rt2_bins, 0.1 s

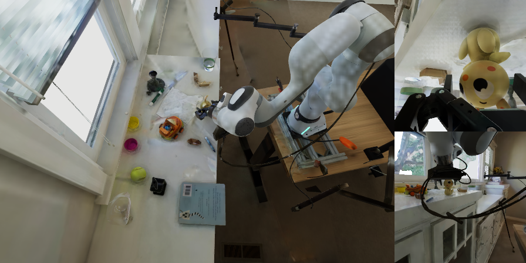R 548 -77 68, 21 -74 -64, 95 30 -3, 77. Camera 701 471 914, -9 -44 -89, -98 20 0

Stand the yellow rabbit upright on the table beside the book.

0 128 128 128 129 128 128 33
